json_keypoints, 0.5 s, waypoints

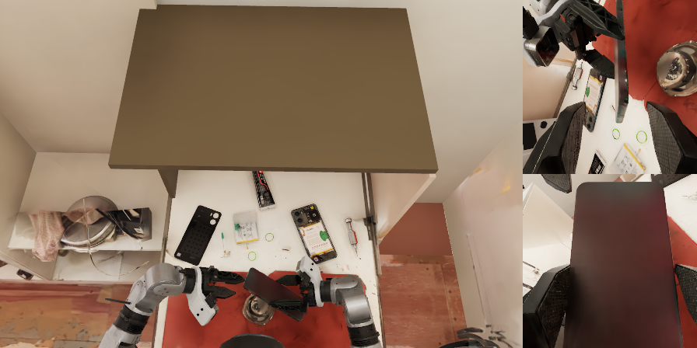R 238 -44 95, 4 95 -31, 79 -22 -57, 73. L 234 50 155, 5 -84 -54, -42 47 -78, 43. Camera 19 -3 1126, 46 0 -89, 1 -100 1
{"right": {"points": [233.7, -157.4, 133.2, 201.3, -33.4, 121.8, 275.1, -53.7, 69.1]}, "left": {"points": [227.4, 151.1, 219.5, 220.6, 64.8, 130.7, 246.8, 35.4, 179.3]}}

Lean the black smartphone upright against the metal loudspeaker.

{"right": {"points": [235.5, -156.1, 137.3, 209.5, -34.0, 122.5, 269.6, -49.0, 81.0]}, "left": {"points": [228.6, 151.2, 221.7, 222.3, 64.0, 133.8, 248.1, 35.3, 182.3]}}
